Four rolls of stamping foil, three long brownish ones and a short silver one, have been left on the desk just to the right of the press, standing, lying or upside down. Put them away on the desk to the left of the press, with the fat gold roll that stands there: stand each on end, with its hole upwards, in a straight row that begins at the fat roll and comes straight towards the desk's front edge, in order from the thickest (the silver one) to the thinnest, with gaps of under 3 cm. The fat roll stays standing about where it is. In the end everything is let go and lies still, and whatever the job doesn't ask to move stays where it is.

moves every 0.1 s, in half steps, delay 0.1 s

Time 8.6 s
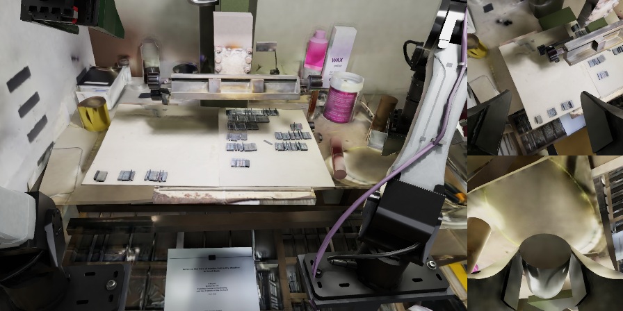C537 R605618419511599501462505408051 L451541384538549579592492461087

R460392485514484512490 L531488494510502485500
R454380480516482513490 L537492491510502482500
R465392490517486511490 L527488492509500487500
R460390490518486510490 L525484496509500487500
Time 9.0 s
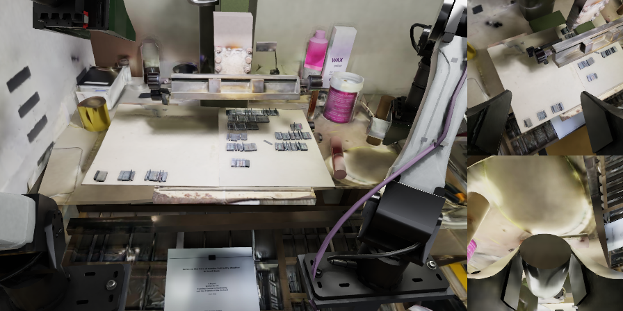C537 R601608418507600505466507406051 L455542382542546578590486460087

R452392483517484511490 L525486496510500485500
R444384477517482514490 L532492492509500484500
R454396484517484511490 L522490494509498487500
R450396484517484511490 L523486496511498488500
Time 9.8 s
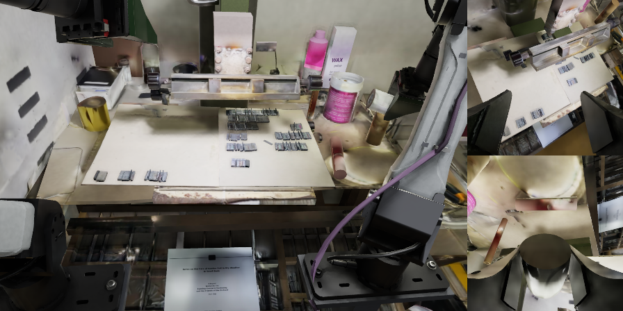C537 R593588413499599515472514405051 L465542379549539578587476457087

R430402478518482512490 L520486497510498485495
R421392473520480513490 L529488493511498483500
R435406478519482511490 L521486495509498487500
R432408474519484511490 L517484498511496488500
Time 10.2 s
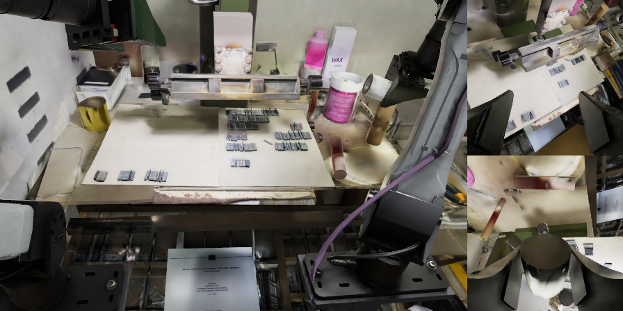C537 R587579411495598521476519405051 L469543377552535578585471456083

R425410471518482512490 L518484501510496485500
R415404468520480513490 L525490496511498483500
R429414475518482512490 L517486498510498485500
R425418471520484513490 L516484500510496485500
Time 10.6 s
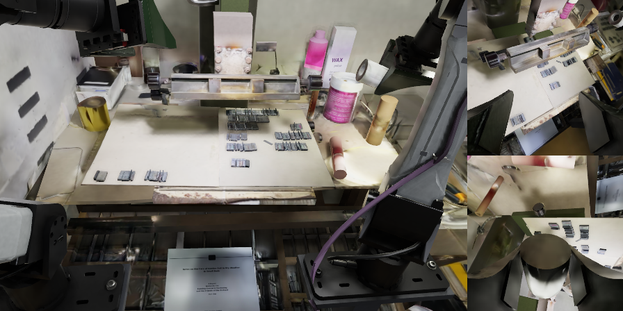C537 R579570408491596526480523405051 L473544375555532577583467455083

R420422468520482513490 L519480499511496483500
R405416462522480514490 L525484496511498483500
R422422471521484511490 L514484499512496486500
R420428470523484512490 L513482500510496485500
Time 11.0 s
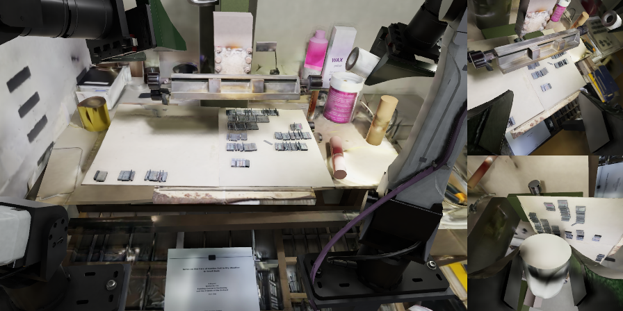C537 R570563405486594530485528405051 L477544374557528577580462454083

R415438468522486514490 L516482500511496483500
R399438463523484517490 L523484496512498482500
R422438476522488514490 L514482499510496485500
R422442480525488513490 L513480500511496483500
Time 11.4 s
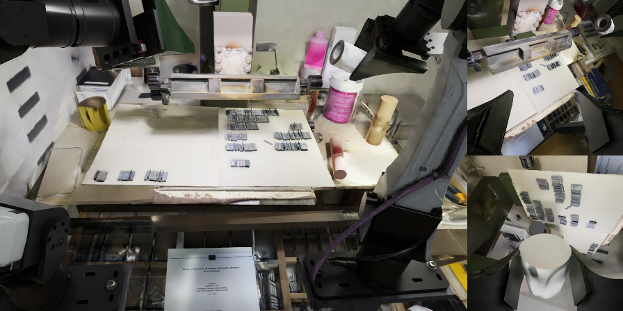C537 R559559400480592533490531406051 L480545372560524577578458453083

R417452477524488515490 L515478501511496483500
R400458471525486516490 L520484497512496482500
R422452485526488514490 L513482500511496483500
R426452489531490515490 L512478502511494483500
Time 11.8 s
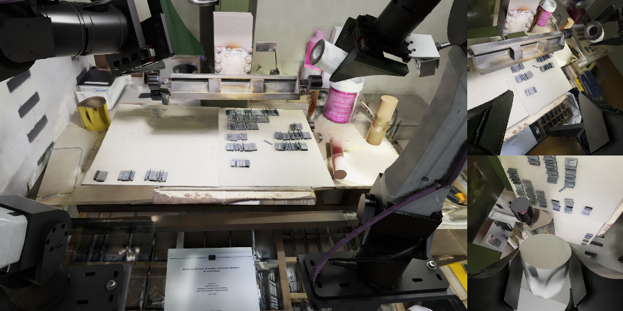C537 R548558395475591533494533406051 L484545371561521576575454452083

R422458489532488517490 L511476504512494482500
R406464481532486517490 L518480501513496480500
R426456489530488516490 L510480503511496483500
R429454493532490517490 L510478503512496482500
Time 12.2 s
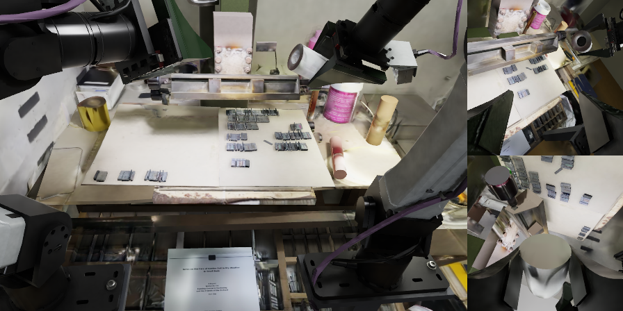C537 R537560390469588536498538407051 L487546370563517576572450452083

R424458493533490518490 L511474504513496480500
R408466482533486518490 L517480502511498479500
R431458490530490516490 L510478503512496482500
R436458497532494517490 L508476507512496482500
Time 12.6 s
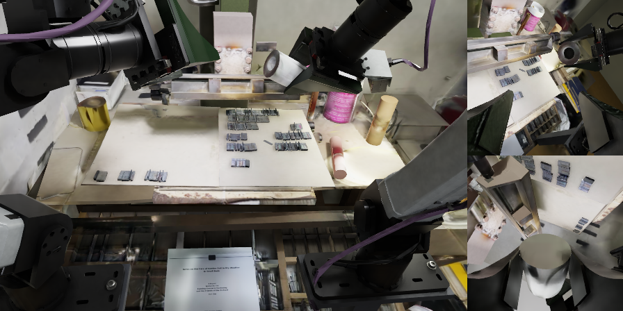C537 R526561386463584539502542409051 L490546369564513576569447451083

R437460498532494517490 L509478509512496482500
R429466489532492517490 L509482509511496481500
R436460492532492517490 L507480508511496481500
R461452508531498515490 L503478506510496485500
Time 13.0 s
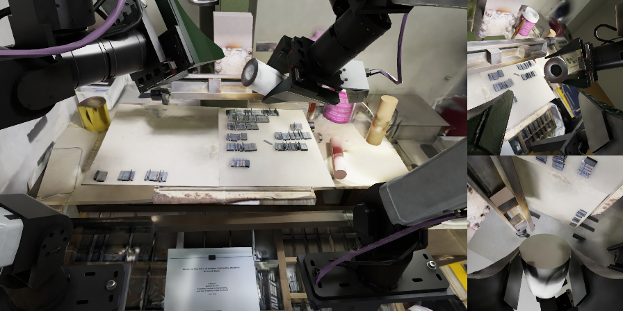C537 R516563382457581540505546411051 L491546369564507576566444450083

R468452512529500514490 L504480509509496487500
R466452511529500514490 L506484510509496491500
R464454503527496513490 L508490511508496493500
R467452502526496514490 L506492510508496493500
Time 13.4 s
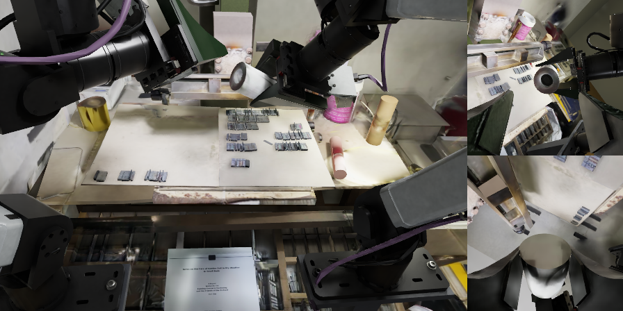C537 R512564380456579543504549413051 L493545370564504576564442449083

R473450508526498514490 L504490509508496493500
R474450506526498514490 L502488508508496493500
R472450505526496514490 L502488508508496493500
R472450505526496514490 L502490508507496492500
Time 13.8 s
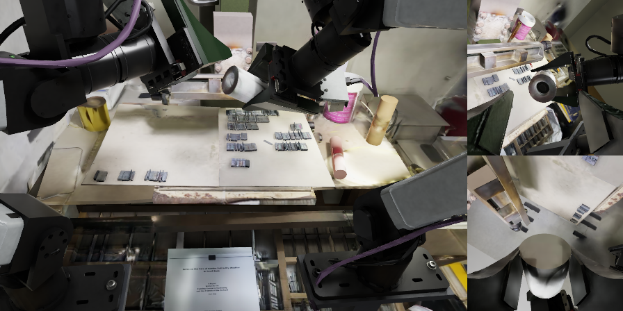C537 R509565379454577544505551414051 L494546371564504576564442449083

R476448507525496513490 L501490507506496494500
R481448510523498512490 L499488506506496494500
R486446513523498512490 L498486504507496495500
R487446511523498512490 L498484504508498493500
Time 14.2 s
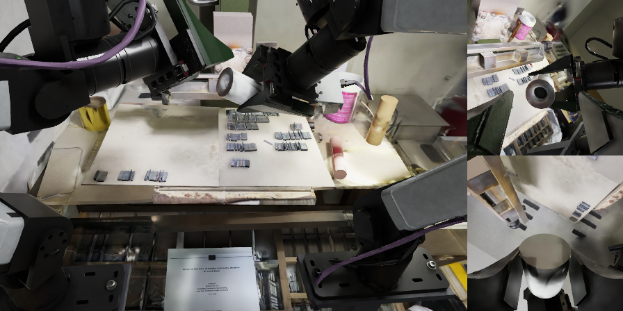C537 R507566379453576544505552415051 L495547371564504577564442450083

R488448509523498512490 L498484504508498493500
R488448509521498511490 L495486504507498495500
R489454508519498511490 L496490503505498496500
R492470507512498507490 L496494503
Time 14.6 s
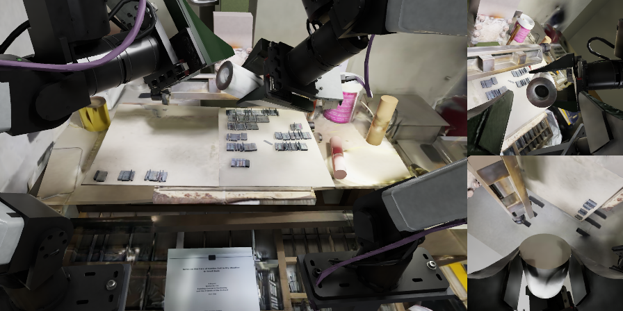C537 R506562379451573548504557418051 L495546371564502577563442449083

R494482506507498504490
R496490503
R497492501
R497494501
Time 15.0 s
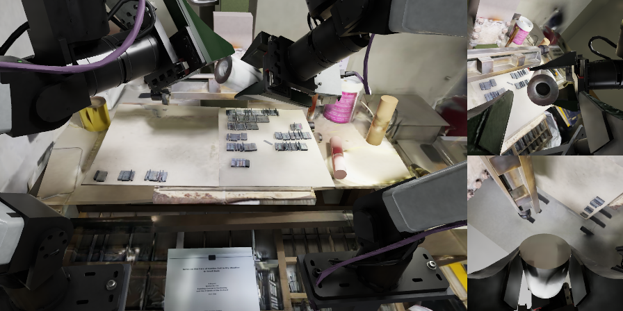C537 R506560380450570551503560420051 L495545372564500577563442448083

R498494499
R498494499
R498494499
R498494499
R498494499
R498494499
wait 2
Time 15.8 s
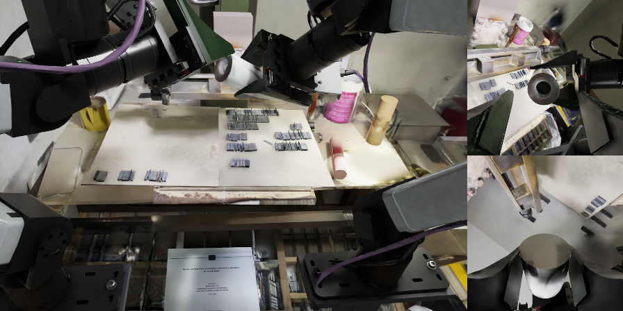C537 R505559380449569551503561421051 L495545372564500577563442448083

hold
hold
L512512507
L526522514
L540528522
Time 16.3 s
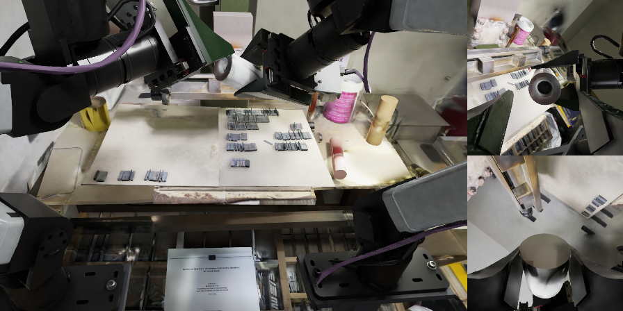C537 R505559380449569551503561421051 L495546372563501577563442449083

L548524521
L541504520508500493500
L532488517511498492500
L521470511513498489500
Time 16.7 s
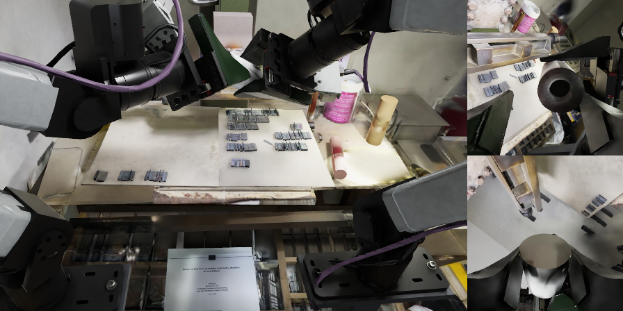C537 R505559380449569551503561421051 L502556376564508577566442452083

L513470505512498491500
L506470501511500492500
L504478500507500495500
L505484498505502496500
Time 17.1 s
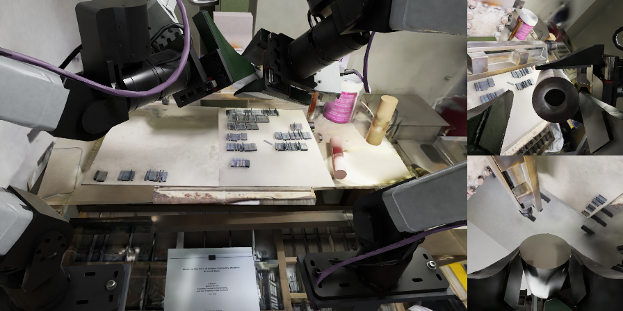C537 R505559380449569551503561421051 L503554377563504578565442451083

L505486498
L505488498
L505492498
L504494497503502499460
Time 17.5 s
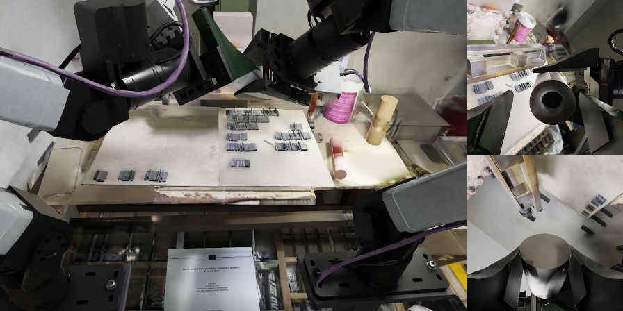C537 R505559380449569551503561420051 L504553377563502578564442450083

L503496499500502500460
L503498499500500500460
L498504504499498502460
L498504504499498502460
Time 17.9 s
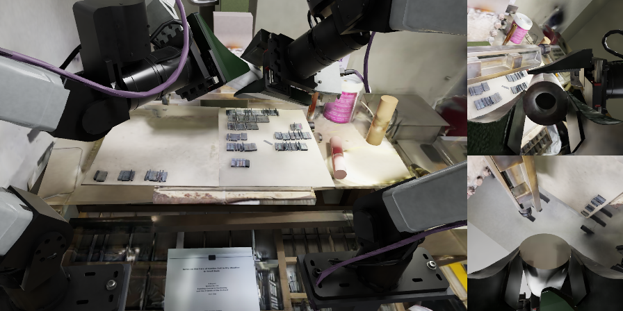C537 R505559380449569551503560420051 L504552377564500577562441448046

L498504504499498502460
R502500501500500500526 L498504504
R500500500500500500526 L498504504
R500500500500500500522 L498504504
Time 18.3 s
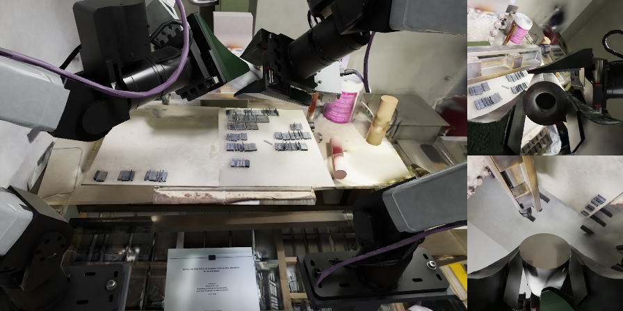C537 R505559380449569551503561420063 L504552377564501577563441449046

R502504501
R502506501 L498494499
R502506501 L498494499
R500506500 L499494497
R513490489 L499494497
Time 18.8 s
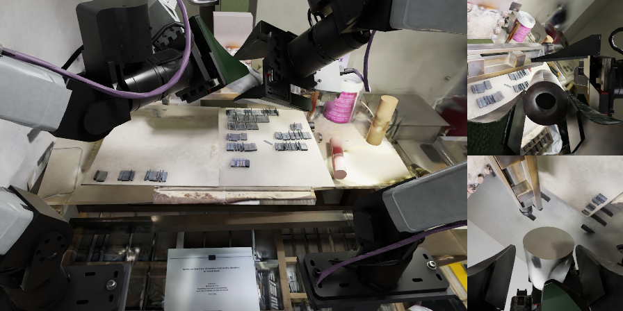C537 R505558380449569551503561421075 L504553377563502578564441450046

R524476477 L499492497
R535460465500498496500 L487496500501500503490
R544452460499498490500 L478500499498498504490
R551472473497492476500 L451510498493496510490
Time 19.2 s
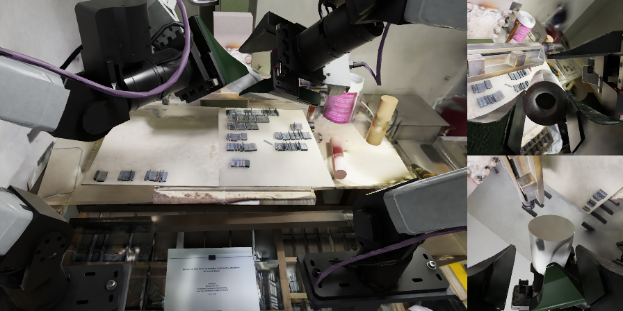C537 R508553378448567553503563423075 L503553377563502578564442450046

R557500488494488460500 L431522497487496516490
R562524504493486455500 L420536493482496520490
R568538514490486456500 L424548486478498524490
R572544519490488456500 L428558481475500525490
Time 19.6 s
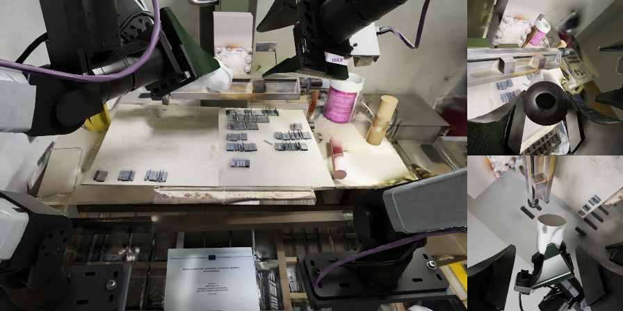C537 R516546378455571554514565426075 L490553378555507583571444457046

R553536508492488468500 L458548482478506520490
R553528511496488470500 L458542482481506519490
R565526519497488469500 L451536482481504519490
R578528533496490466500 L431528485482500520490
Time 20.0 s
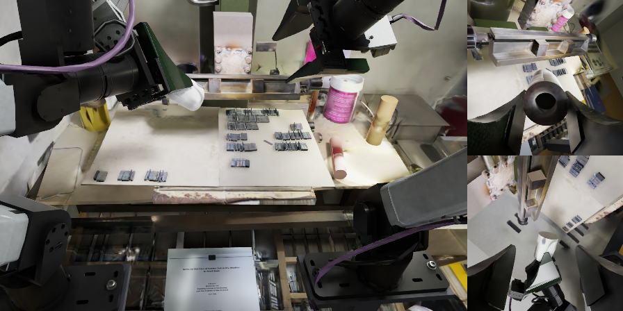C537 R525549382465578552527562426075 L479561377550522584578447467046

R557526520495490472500 L455512487488504514490
R557530517494488474500 L460516485485506515490
R564530521493488471500 L455524487482506515490
R582532533494490469500 L435526490481502517490
